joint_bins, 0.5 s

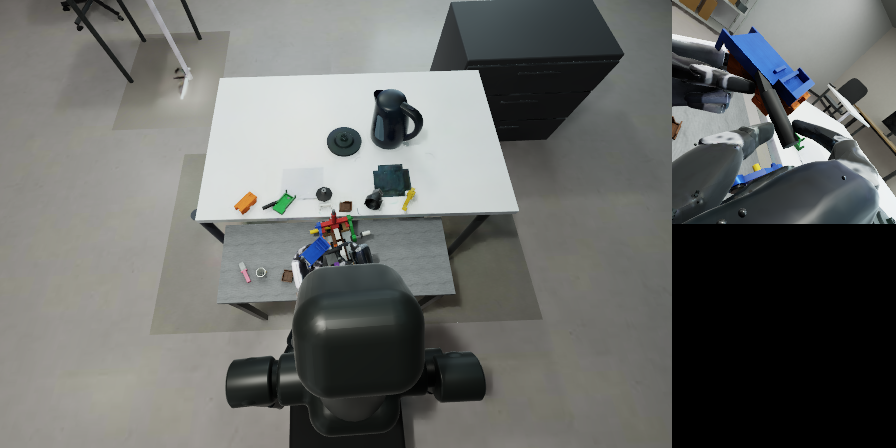R joints 0 -2 29 -20 -31 -2 -19, 358 27 157, 45 89 -8, 69 -29 67, 14, tips -2 102 165, -2 141 180, -10 98 117, -31 99 119, -48 100 120. L joints 5 4 -31 -11 6 -20 41, 353 97 153, 58 -70 42, 67 70 25, 40, tips -7 108 159, -6 171 168, 8 110 110, 33 113 109, 41 114 111. Camera 40 24 1092, 40 1 -92, -2 -100 -2

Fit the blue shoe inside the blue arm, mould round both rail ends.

126 126 127 129 130 126 127 114 128 125 129 127 137 130 128 128 128 128 128 128 128 128 128 128 129 129 129 128 126 129 0 128 128 128 128 128 128 128 128 128 128 128 128 128 128 128
